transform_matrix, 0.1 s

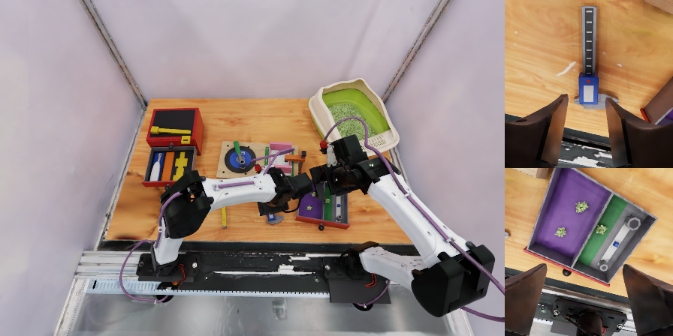R 220 -228 136, 38 12 -92, 31 -95 0, 86. L 186 -33 53, 34 12 -93, 28 -96 -2, 45. Camera -115 11 854, 50 2 -86, 2 -100 -2
right matrix: 0.869 0.310 0.385 0.220 0.285 -0.951 0.121 -0.228 0.403 0.004 -0.915 0.136; gripper: 0.086
left matrix: 0.896 0.280 0.344 0.186 0.252 -0.960 0.124 -0.033 0.365 -0.024 -0.931 0.053; gripper: 0.045

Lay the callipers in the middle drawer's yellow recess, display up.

right matrix: 0.869 0.310 0.385 0.220 0.286 -0.951 0.121 -0.228 0.404 0.004 -0.915 0.137; gripper: 0.087
left matrix: 0.898 0.278 0.342 0.183 0.251 -0.960 0.122 -0.032 0.362 -0.024 -0.932 0.034; gripper: 0.046
